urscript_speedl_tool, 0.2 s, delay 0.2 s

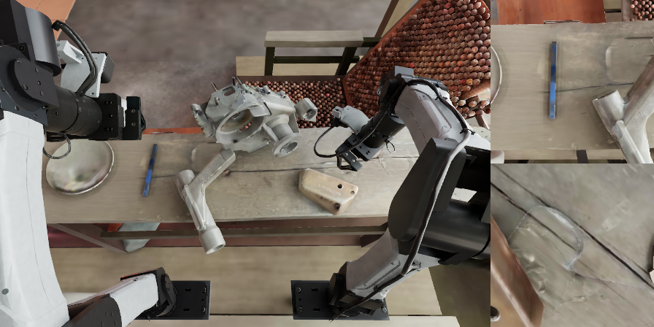R 269 609 339, -11 99 7, 74 4 67, 98. L -238 391 280, 0 88 47, 100 0 1, 98. Camera 696, -1 89 46, 100 1 0

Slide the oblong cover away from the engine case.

speedl(in_tool([0.013, -0.088, -0.001, 0.03, -0.03, -0.25]), a=5) # right
rq_move(0) # right
speedl(in_tool([0.000, 0.000, 0.000, 0.00, 0.00, 0.00]), a=5) # left
rq_move(0) # left
